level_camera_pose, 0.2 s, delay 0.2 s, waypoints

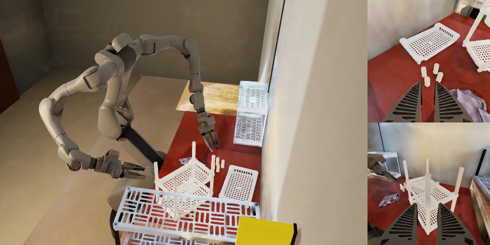R -212 1149 1225, 91 39 15, 16 0 -99, 50. L 192 1289 1598, 33 77 -55, -85 -1 -52, 31. Camera 1398, 0 56 83, 100 0 0
R447787556591539515516500401050 L548822649533577445415499448031

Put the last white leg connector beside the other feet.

R447787556591539514516499401050 L548817652533576445414500448031
